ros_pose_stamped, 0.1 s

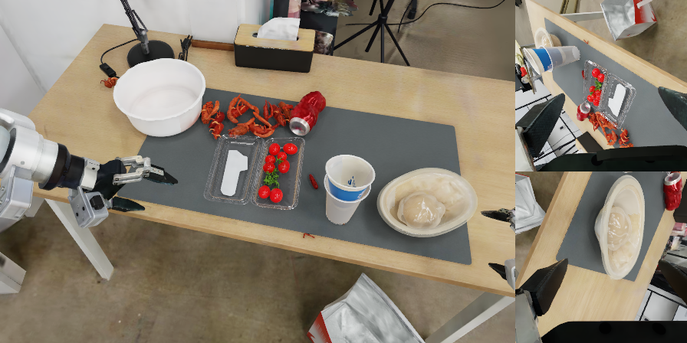R 518 -380 143, 60 36 -71, 60 38 71, 98. L 462 199 188, 30 -65 -70, -21 67 -71, 98. Camera 146 -35 749, 58 11 -81, 19 -98 0
right_pose: {position: {x: 0.5176, y: -0.3802, z: 0.1429}, orientation: {x: 0.449, y: 0.808, z: 0.331, w: 0.189}}
right_gripper: {position: 0.0980}
left_pose: {position: {x: 0.4621, y: 0.1989, z: 0.1880}, orientation: {x: -0.158, y: 0.908, z: -0.376, w: 0.099}}
left_gripper: {position: 0.0978}

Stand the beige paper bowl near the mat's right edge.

finished: true
